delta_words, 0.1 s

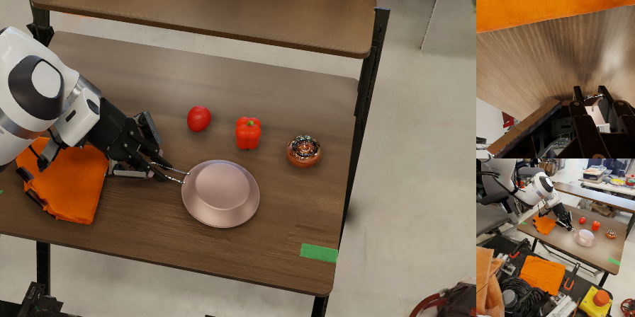R -133 962 561, 66 72 -22, 33 -1 95, 22. Camera 987, 0 85 52, 100 0 0

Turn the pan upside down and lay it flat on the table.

R left 4 down 5 near 4 tipleft 2 close 16
